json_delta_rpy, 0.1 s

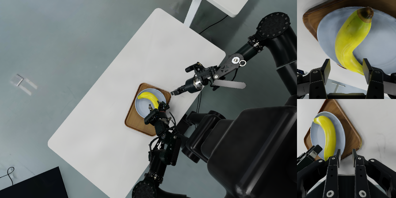R 342 -70 107, 34 43 -83, -30 -79 -53, 28. L 380 60 86, 50 -36 -79, 14 93 -34, 56. Camera 375 137 909, 7 -10 -99, -78 -63 1

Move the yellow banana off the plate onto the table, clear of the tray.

{"right": {"position": {"x": -1.4, "y": -2.8, "z": 0.0}, "rotation": {"roll": 1.1, "pitch": 0.7, "yaw": -0.2}, "grip": 0.31}, "left": {"position": {"x": 1.0, "y": -3.2, "z": -0.9}, "rotation": {"roll": 0.4, "pitch": -0.7, "yaw": -0.8}}}
